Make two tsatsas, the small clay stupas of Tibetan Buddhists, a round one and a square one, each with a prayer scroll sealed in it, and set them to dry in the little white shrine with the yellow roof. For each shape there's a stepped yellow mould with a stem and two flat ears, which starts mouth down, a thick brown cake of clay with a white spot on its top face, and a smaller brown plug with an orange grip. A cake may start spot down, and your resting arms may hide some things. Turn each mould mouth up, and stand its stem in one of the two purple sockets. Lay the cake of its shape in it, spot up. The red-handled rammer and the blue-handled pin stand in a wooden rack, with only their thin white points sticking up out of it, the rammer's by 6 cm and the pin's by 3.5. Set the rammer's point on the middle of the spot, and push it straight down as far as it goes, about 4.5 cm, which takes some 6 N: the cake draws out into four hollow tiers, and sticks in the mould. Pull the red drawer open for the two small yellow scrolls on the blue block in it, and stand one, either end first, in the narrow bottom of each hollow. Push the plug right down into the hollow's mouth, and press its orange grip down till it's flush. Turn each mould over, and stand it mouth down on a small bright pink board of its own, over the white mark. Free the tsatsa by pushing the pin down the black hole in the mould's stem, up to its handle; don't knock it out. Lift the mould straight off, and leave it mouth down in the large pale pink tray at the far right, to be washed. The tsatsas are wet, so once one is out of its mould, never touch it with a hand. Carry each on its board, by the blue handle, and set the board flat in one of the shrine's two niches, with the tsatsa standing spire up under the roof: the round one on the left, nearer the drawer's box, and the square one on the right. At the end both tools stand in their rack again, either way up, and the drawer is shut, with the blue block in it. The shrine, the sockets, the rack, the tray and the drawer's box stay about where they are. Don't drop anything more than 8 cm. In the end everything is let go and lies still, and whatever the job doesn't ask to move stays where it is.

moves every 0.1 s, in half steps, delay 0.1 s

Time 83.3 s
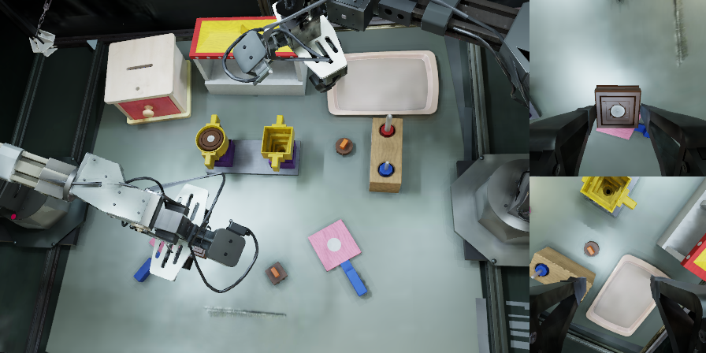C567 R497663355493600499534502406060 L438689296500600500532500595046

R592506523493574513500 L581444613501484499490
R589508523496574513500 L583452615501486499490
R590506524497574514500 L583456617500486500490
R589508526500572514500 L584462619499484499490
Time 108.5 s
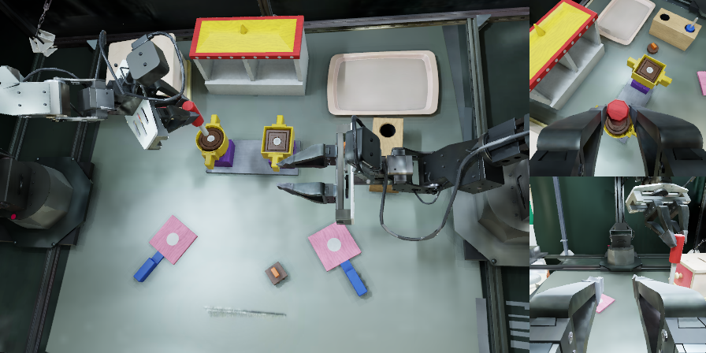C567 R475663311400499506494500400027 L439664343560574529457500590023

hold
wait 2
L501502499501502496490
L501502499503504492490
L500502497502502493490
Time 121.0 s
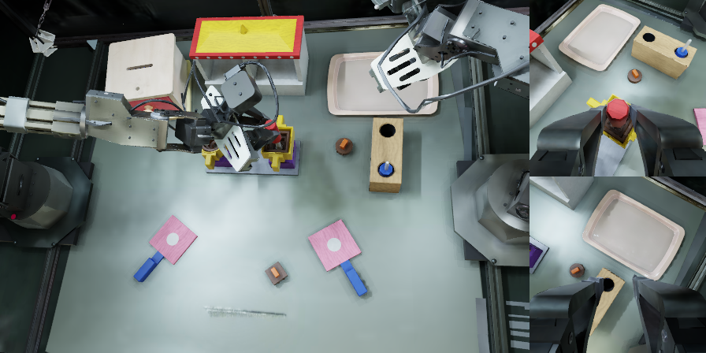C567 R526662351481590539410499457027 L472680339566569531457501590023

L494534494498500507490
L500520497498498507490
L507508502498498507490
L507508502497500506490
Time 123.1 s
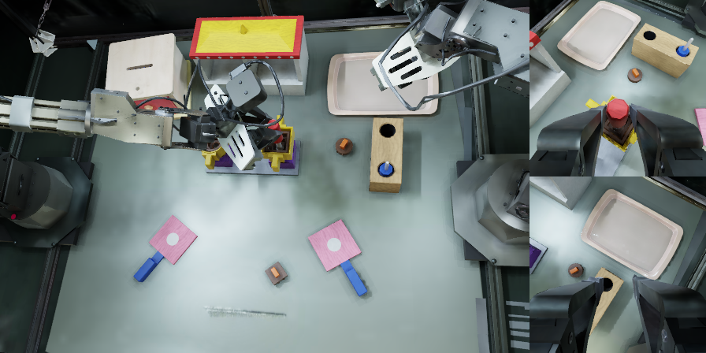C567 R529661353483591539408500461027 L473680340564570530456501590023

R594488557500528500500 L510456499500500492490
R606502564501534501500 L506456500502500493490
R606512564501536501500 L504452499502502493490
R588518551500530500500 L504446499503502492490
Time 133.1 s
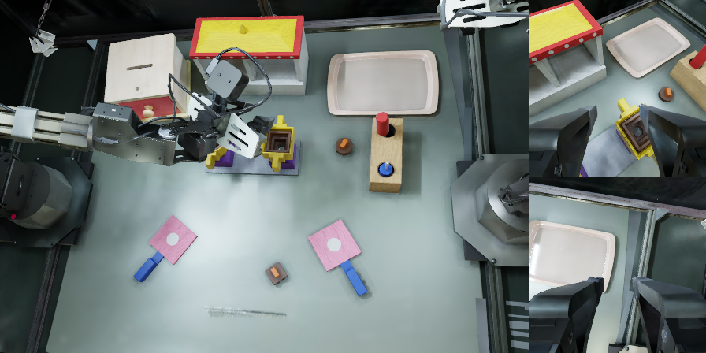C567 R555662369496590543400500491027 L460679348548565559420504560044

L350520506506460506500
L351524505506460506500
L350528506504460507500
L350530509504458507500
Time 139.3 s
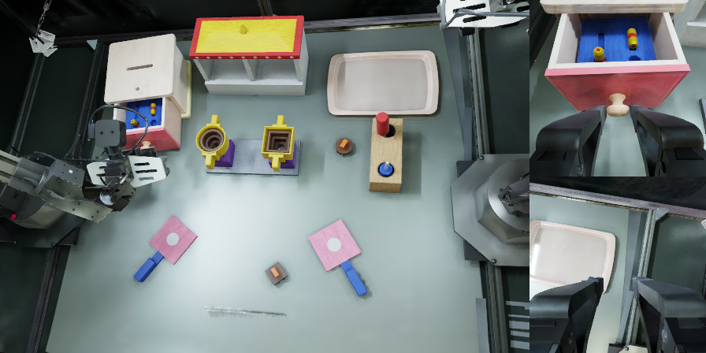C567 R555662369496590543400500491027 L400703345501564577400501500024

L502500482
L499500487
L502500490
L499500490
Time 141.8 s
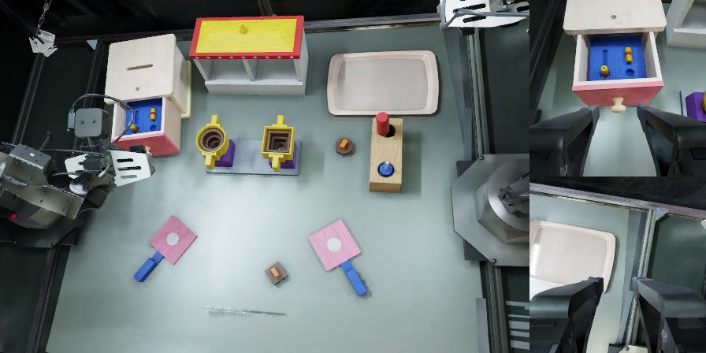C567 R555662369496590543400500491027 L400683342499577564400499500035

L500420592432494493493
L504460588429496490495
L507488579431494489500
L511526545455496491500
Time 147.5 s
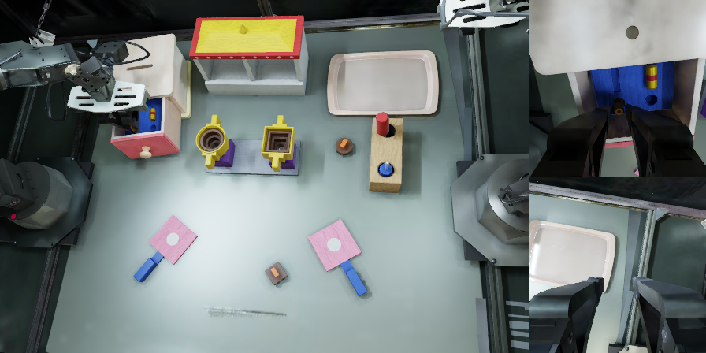C567 R555662369496590543400500491027 L395695354501600501400501508010

L500500500501500501491
L500500500500500500491
L500500500500500500491
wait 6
L506492503501500499491
L510484504503500497491
L510480504
L511476506
L510474507
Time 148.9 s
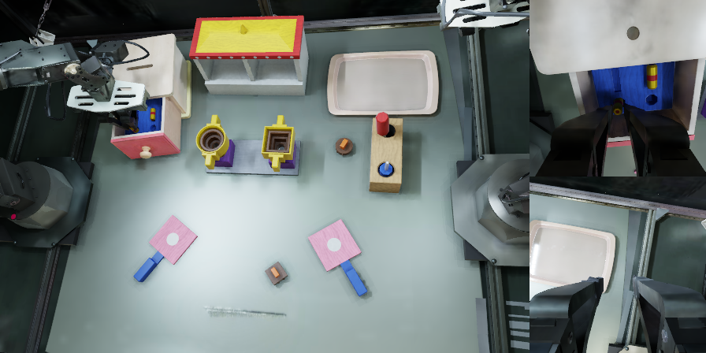C567 R555662369496590543400500491027 L395694354501600501400501508010

L510472504
L510468504503500494491
L511464506503500494491
L511460506503500494491
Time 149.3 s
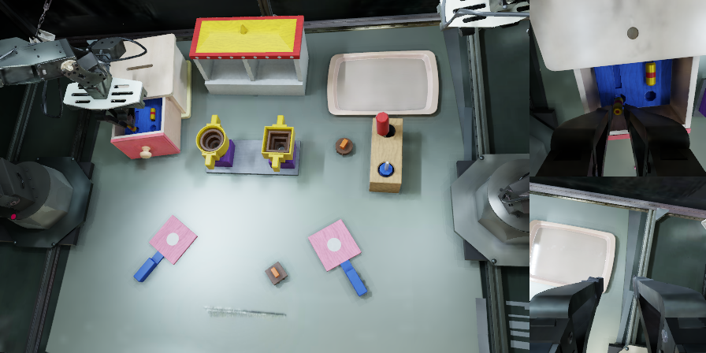C567 R555662369496590543400500491027 L395691354501600501400501508010

L511458503
L508456503
L507456502500502497491
L507452502
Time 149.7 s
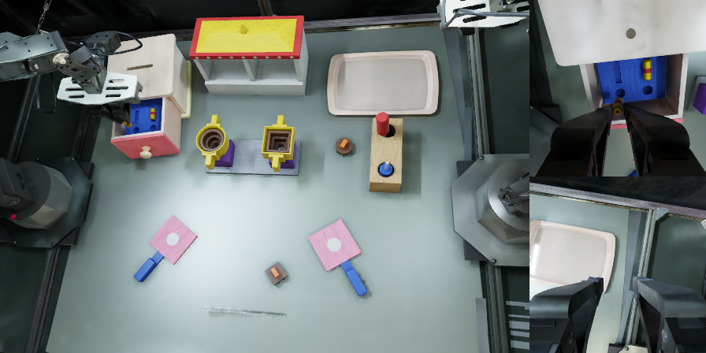C567 R555662369496590543400500491027 L394686354500600500400500508010

L504452499500500500491
L535448494501518499491
L565446487503534497491
L609450475503554497491
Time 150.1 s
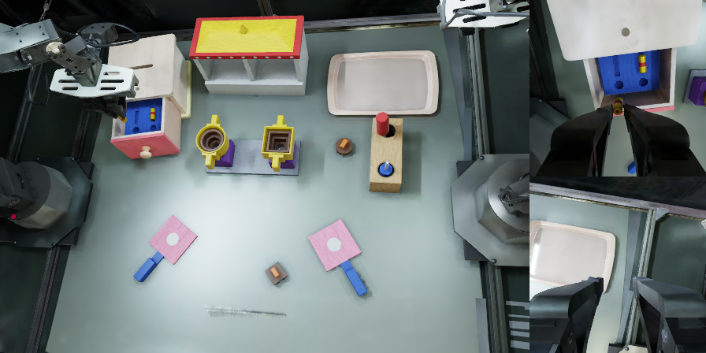C567 R555662369496590543400500491027 L398679353499600500401499516010

L632458467501566496491
L646468462501572496491
L652474462501572496491
L644488461501572496491
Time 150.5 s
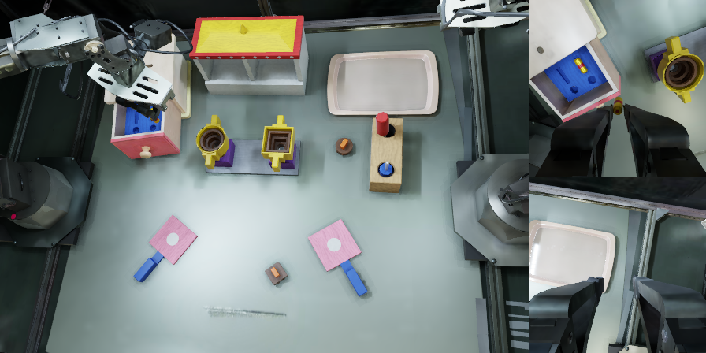C567 R555662369496590543400500491027 L421675347498600500417499556010

L632500464503572494491
L584524477502546493491
L545542489500520494491
L520524500500504494491
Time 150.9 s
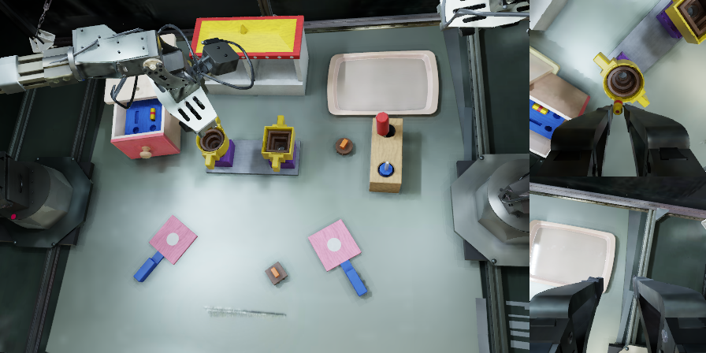C567 R555662369496590543400500491027 L437681342499600501438499579010

L507508499
L501496499
L501492499
L501490499
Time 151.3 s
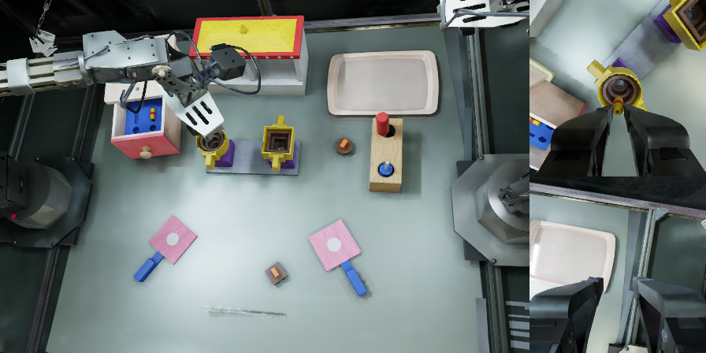C567 R555662369496590543400500491027 L438683342500600500439500579010

L501490499
L501492499
L501492501
L501492501
L501492501
L501494501
L501496501
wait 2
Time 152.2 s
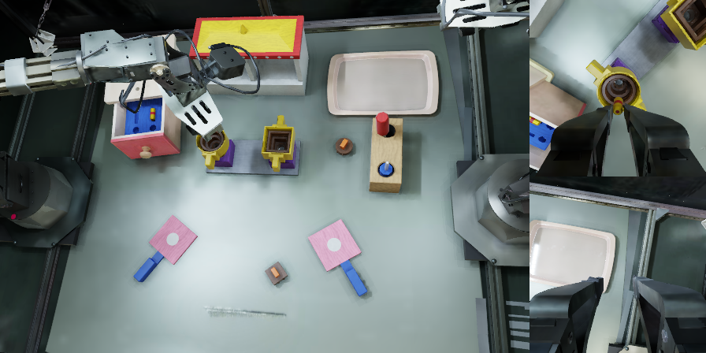C567 R555662369496590543400500491027 L438682342500600500439500579010

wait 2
L503498500503500497491
L503500500503498494491
L501512499
L497526497
L494530497
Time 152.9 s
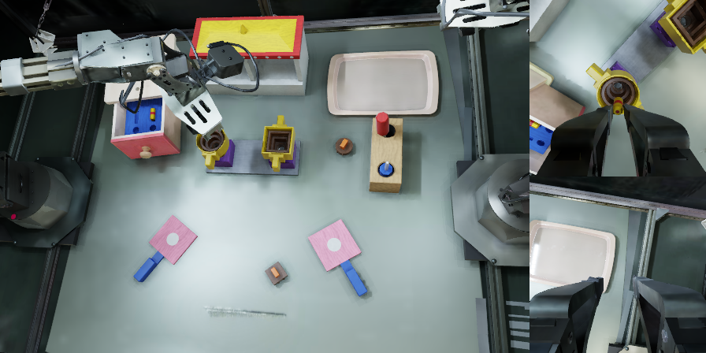C567 R555662369496590543400500491027 L439683343504600501438501579010

L496530499
L497530497
L497534497
L496534496
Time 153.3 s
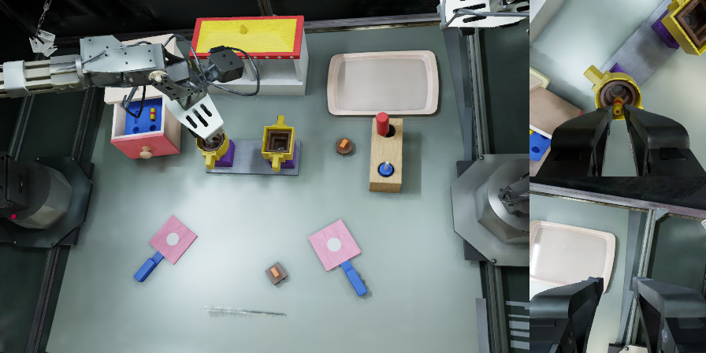C567 R555662369496590543400500491027 L439686343505600502438502579010

L496536499
L496534496
L496534496
L496528496
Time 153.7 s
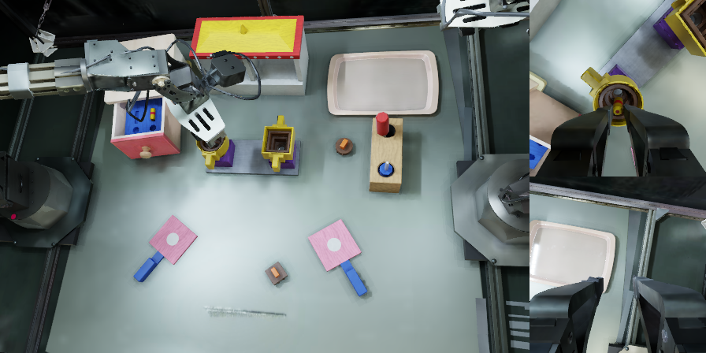C567 R555662369496590543400500491027 L439689343505600502438502579010

L497528497
L496528496500500506491
L494528497
L494528497
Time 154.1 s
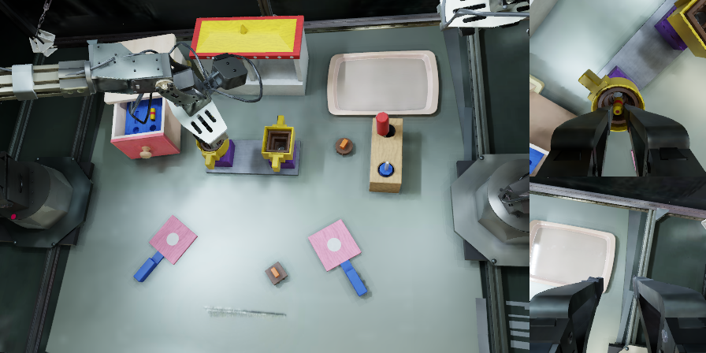C567 R555662369496590543400500491027 L439691343505600502438502579010

L496524496
L494520497
L494518497
L494518497
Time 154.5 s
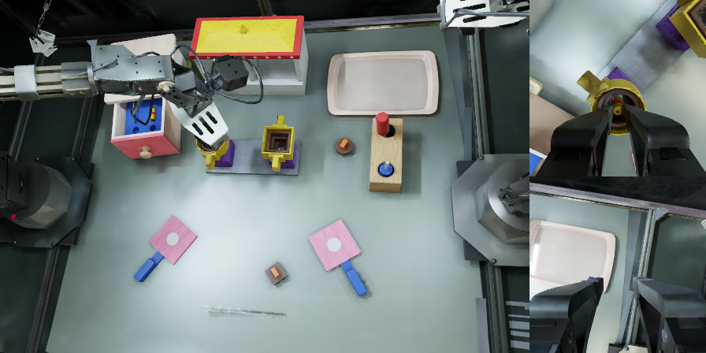C567 R555662369496590543400500491027 L439692343505600502438502579010

L494518497
L496516496
L496512499
L497508497
L497504497
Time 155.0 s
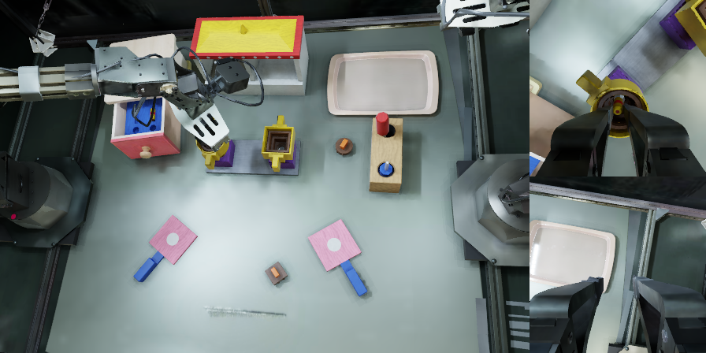C567 R555662369496590543400500491027 L438694343503600502438500578010

hold
hold
L501500499500500500514
L500500500500500500507
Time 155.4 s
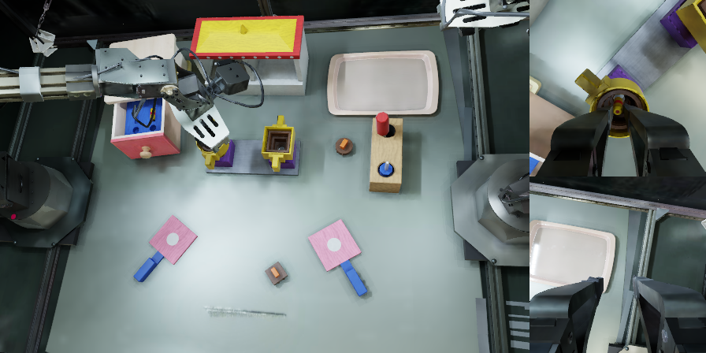C567 R555662369496590543400500491027 L438694343503600502438500579012

hold
hold
hold
hold
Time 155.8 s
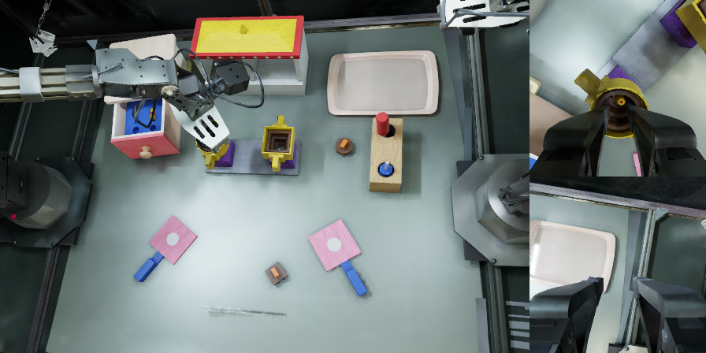C567 R555662369496590543400500491027 L438694342503600502438500579017

hold
L507488502500500497500
L511478503500500494500
L510474502
L511472500
L511468500
L513466502
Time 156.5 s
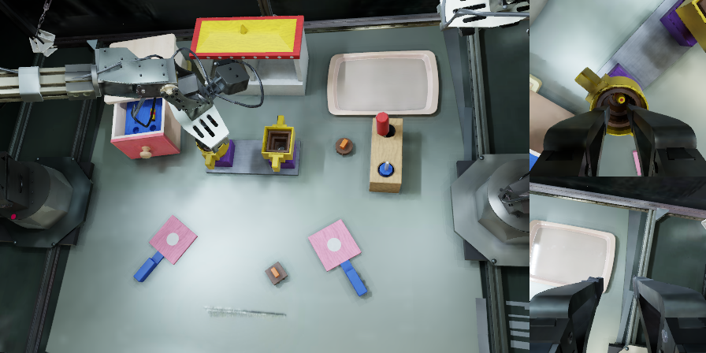C567 R555662369496590543400500491027 L438693342502600502438500579017

L511462503500500494500
L511458500500500494500
L508458500
L506462500501502496500
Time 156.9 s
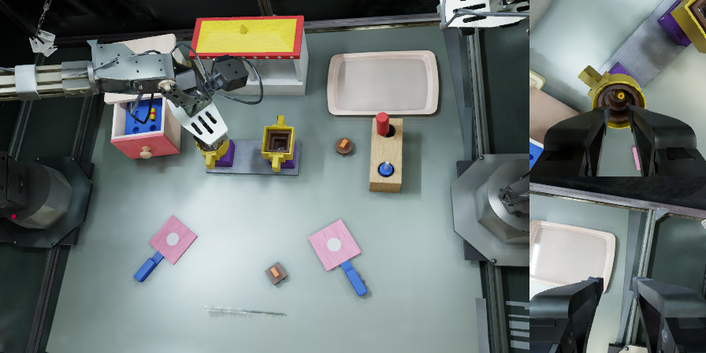C567 R555662369496590543400500491027 L438690342502600501438500579017

L506462500500500497500
L504464501
L487456510503486494500
L473448518503470492500
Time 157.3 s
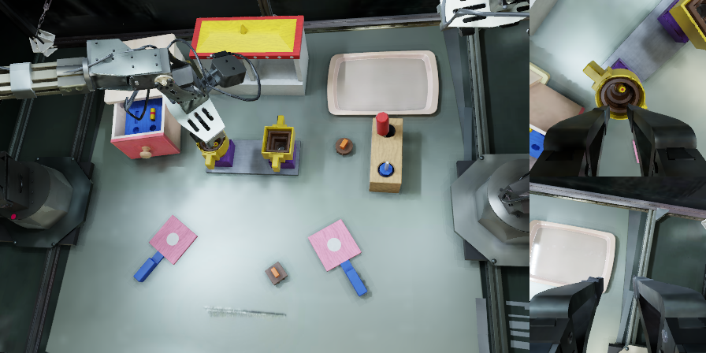C567 R555662369496590543400500491027 L437686342501600502437499577017

L443448536507452490504
L419458548507440490500
L407466556509434492505
L403474555510432493500
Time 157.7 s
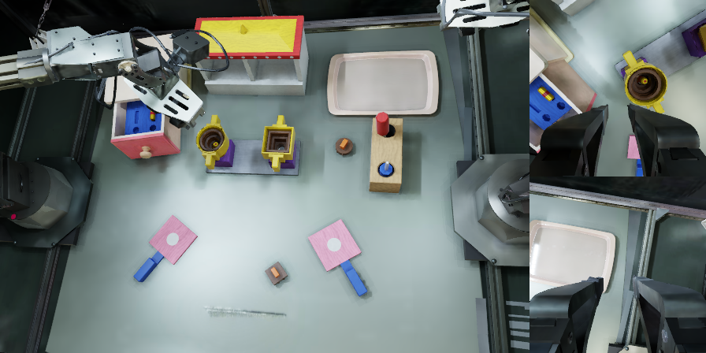C567 R555662369496590543400500491027 L425679349504600507414500551021

L404488554511432495500
L406496549510434496500
L421516542509440497500
L433534537510446499500
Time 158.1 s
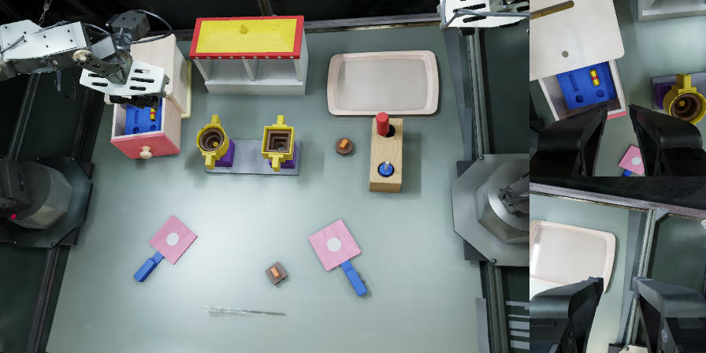C567 R555662369496590543400500491027 L409678357503599515401501512022

L461552523506468500500
L483560511503488500500
L496542507
L496524504
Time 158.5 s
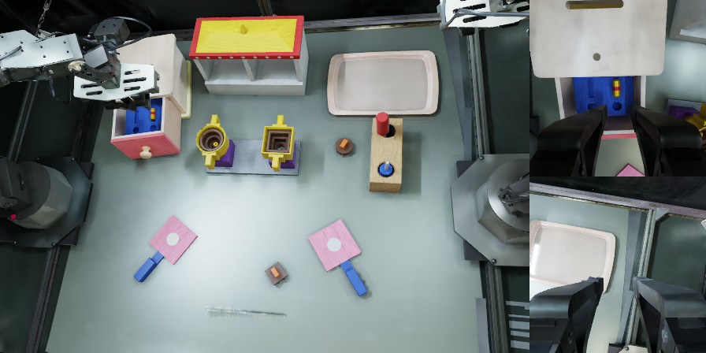C567 R555662369496590543400500491027 L405685359502598518400502499022

L496510504
L496508504
L496508504
L496508504
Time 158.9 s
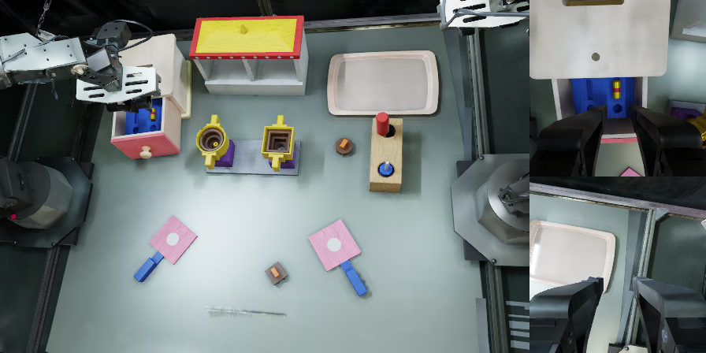C567 R555662369496590543400500491027 L405686359502598518400502499022

L497504503
hold
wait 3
L501508501
L501514501
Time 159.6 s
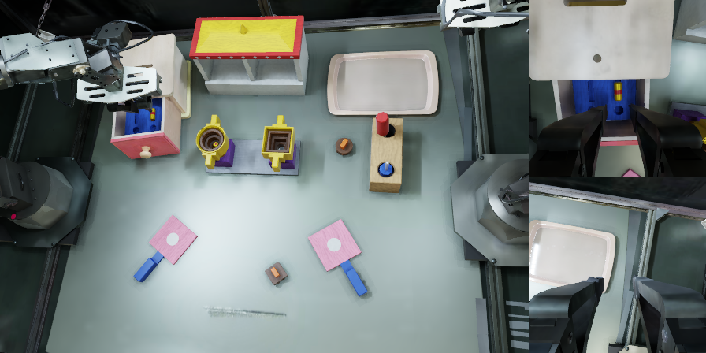C567 R555662369496590543400500491027 L404687360501598518400501498022

L500524500
L500528500
L500522500
L503518500
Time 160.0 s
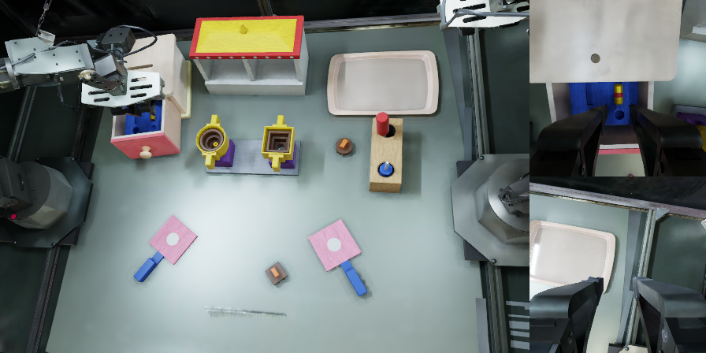C567 R555662369496590543400500491027 L404691360501598518400501498022

L501518501
L501516501
L500516500
L500510500
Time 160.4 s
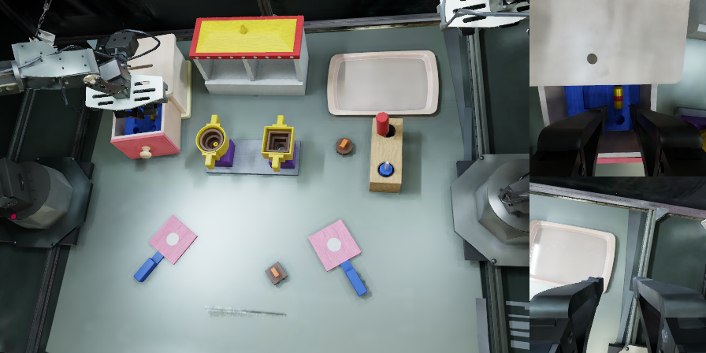C567 R555662369496590543400500491027 L404694360501598518400501498022

L501510501
L501512501
L501510499
hold
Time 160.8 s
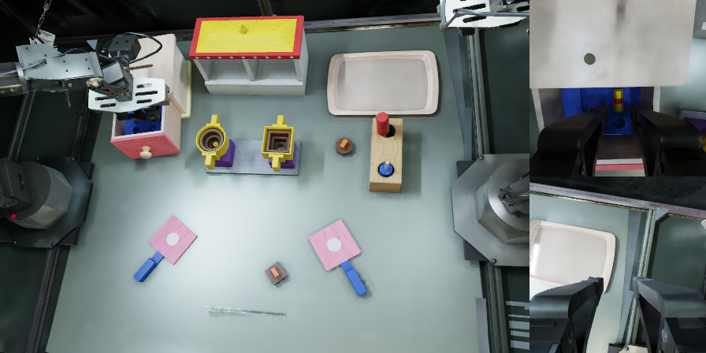C567 R555662369496590543400500491027 L404696360501598518400501498022

hold
hold
hold
L500500500500500500478
L500500500500500500478
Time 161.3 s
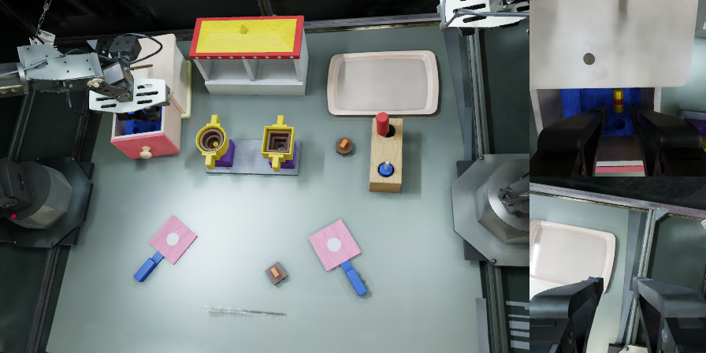C567 R555662369496590543400500491027 L404696360501598518400501498010

L500500500500500500490
L500498500500498500491
L499500499500498500491
hold
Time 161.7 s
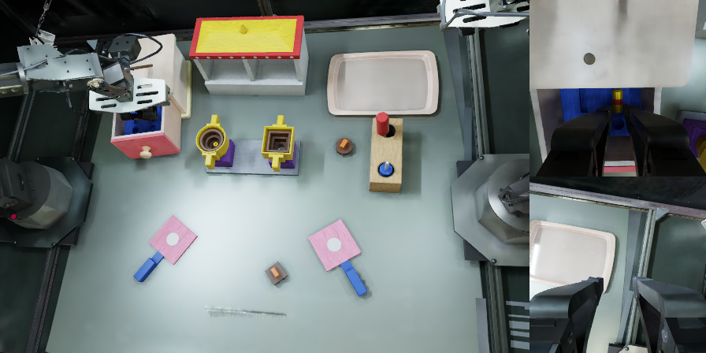C567 R555662369496590543400500491027 L404696360501598518400501498010

hold
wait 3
R472488483504484499500 L507490502500502497491
R443474466508470500500 L511480503503502494491
R405468442511452503500 L511478503
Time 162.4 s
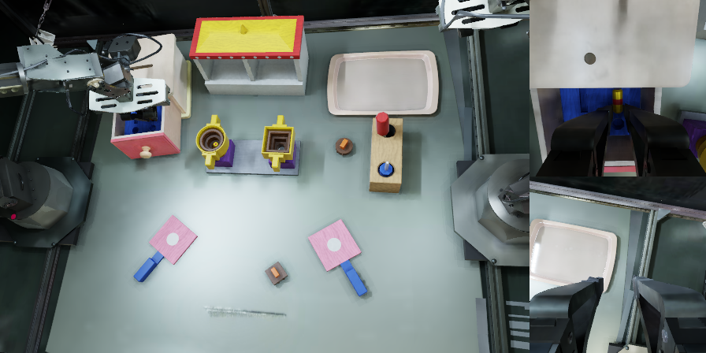C567 R552661367493590544401500483027 L404696360501598518400501497010

R382466427513444504500 L510476504
R373472417514440506500 L510474504
R369476416514440506500 L513472504
R370478417514442509500 L513468504
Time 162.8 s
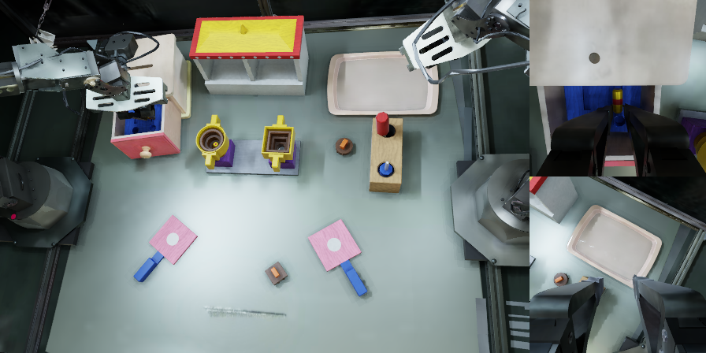C567 R530656353474586544413500450027 L404694360501598518400501497010

R368480419514442509500 L513464504
R366480418514442512505 L511462503
R363482418513442513505 L511460503
R364482420510442516500 L510458502500502497491
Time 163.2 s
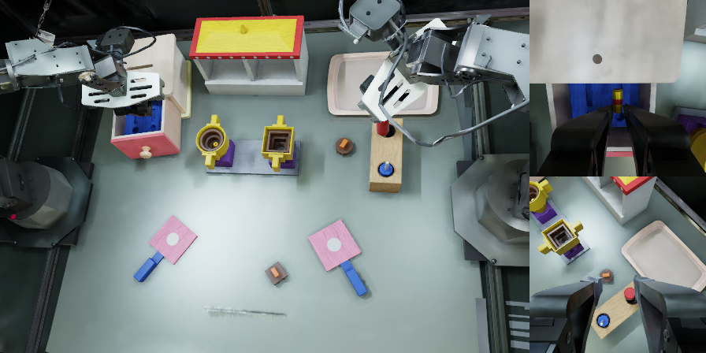C567 R508655338455581537436500423031 L404690360501598518400501497010

R361482420510440516500 L508456500
R360486418508438517500 L507454502500500500491
R360488416505438520500 L507452502
R367502428502442520500 L519452493503514489491
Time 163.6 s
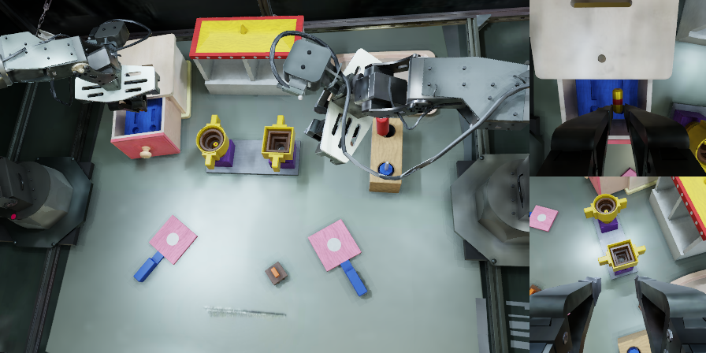C567 R484655325438576521470502405031 L403685360498598518400499496010

R374512438501448518500 L533454485506528477491
R402522464498470513500 L550452471508546468491
R424530485496488510500 L559456460509556463491
R455514494497496506500 L565466449511560465491
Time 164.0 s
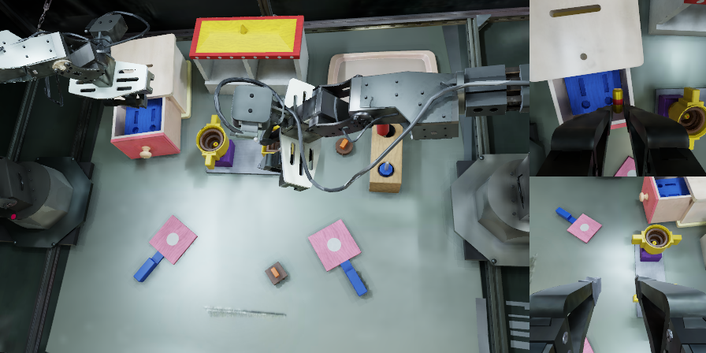C567 R467662318431573506492501400031 L410677356518596519403514520010

R477494497498500507500 L569470445512562466491
R490482498500500506500 L573474440516564468491
R493484498 L575476439518564469491
R493482498 L577478436520564469491
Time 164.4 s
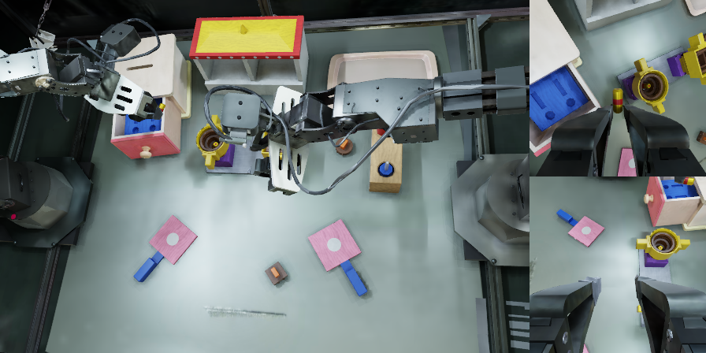C567 R464663318431572505493500400031 L421674346543589515423527557010

R494482497 L579480435520562469491
R494486497 L583480431523562469491
R497490497 L582484432525560471491
R499492496 L585486429529558469491
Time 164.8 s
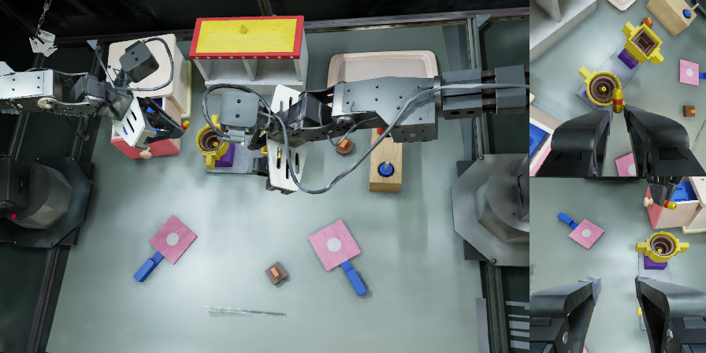C567 R464662318430572505493500400031 L435671335562579506457527586010

R500494497 L585486429530556468491
R500494497 L586488428535554467491
R499494499 L583490431537550467491
L566490445533540471491
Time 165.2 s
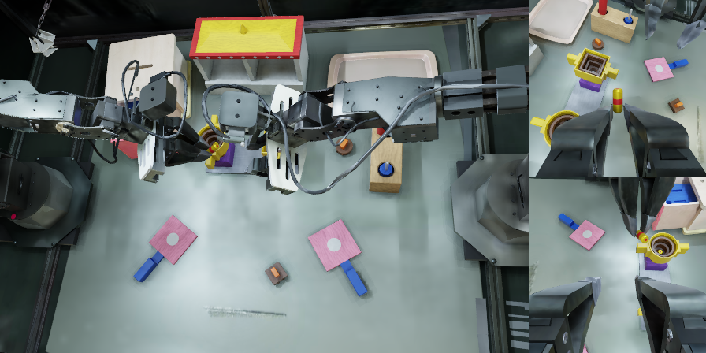C567 R464661317430571505493500400031 L449670323575566497494512599010

L553490457527530474491
L531492478516514482491
L516494490506504492491
L507494496
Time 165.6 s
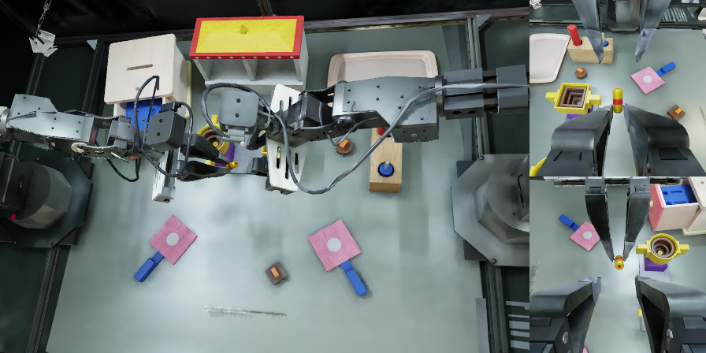C567 R464661317430571505493500400031 L455669318581558495507500600010

L506494497
L506494497
L506492497
L504492496
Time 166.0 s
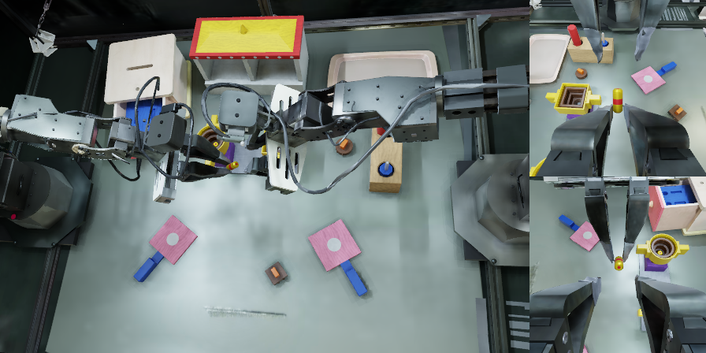C567 R464661317430571505493500400031 L455670318581558495507500600010

L504492499
L504492499
L504492501
L504494499
L503496500
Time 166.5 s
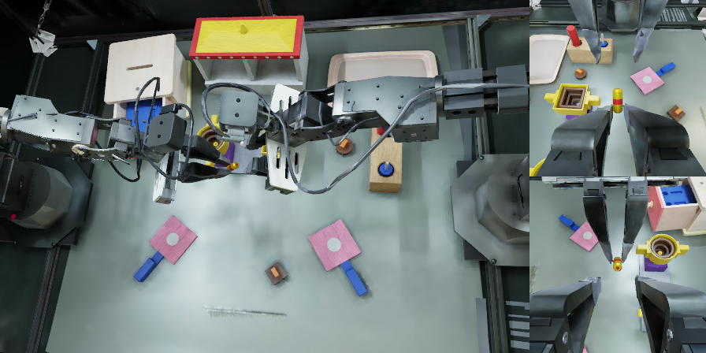C567 R463661317430571505493500400031 L455669317581558494507500600010

L503496500
hold
hold
hold
